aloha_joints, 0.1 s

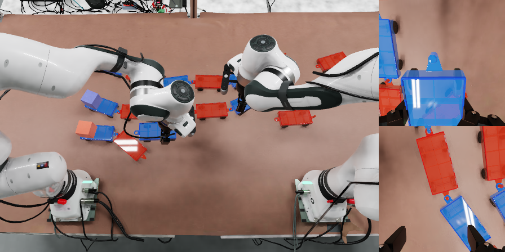R joints 71 -1 -26 -138 -1 137 -34, 336 -184 174, 0 0 -100, 98 -18 0, 89. L joints 12 20 -80 -132 29 116 -1, 203 138 162, -1 27 -96, -100 -5 0, 72. Camera -93 17 1041, 34 1 -94, 0 -100 -1
[0.208, 0.358, -1.404, -2.312, 0.508, 2.030, -0.025, 0.81, 1.235, -0.025, -0.449, -2.416, -0.020, 2.388, -0.589, 1.00]

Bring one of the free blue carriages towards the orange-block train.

[0.024, 0.413, -1.293, -2.274, 0.554, 2.066, -0.074, 0.36, 1.235, -0.025, -0.449, -2.416, -0.020, 2.388, -0.589, 1.00]
